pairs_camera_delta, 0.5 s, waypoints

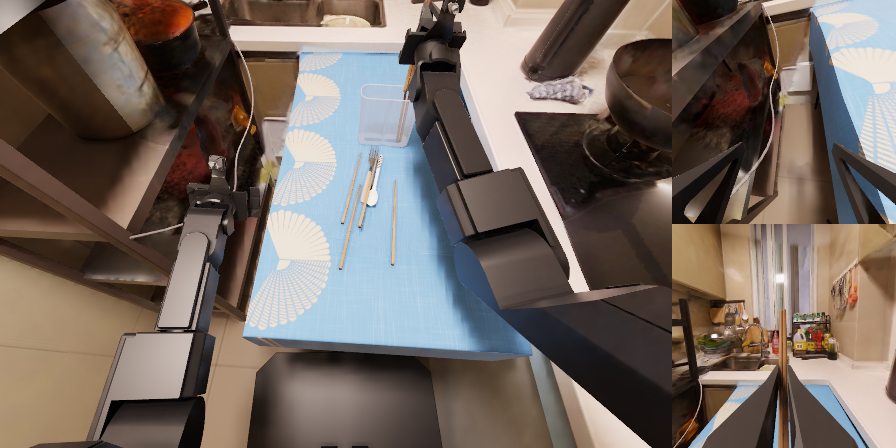R 170 -398 499, 0 -98 19, 100 1 4, 9. L -247 -80 640, -9 -47 88, 99 6 13, 99. Base. Camera 540, 0 -50 -86

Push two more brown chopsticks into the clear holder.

R: position x=-5 y=+49 z=+64 rotation rx=-1.7 ry=-0.3 rz=-0.5 grip=-5 | L: position x=-1 y=+0 z=+0 rotation rx=-0.5 ry=+0.2 rz=-0.3 | base forward=-1 left=+0 turn_left=+0.0
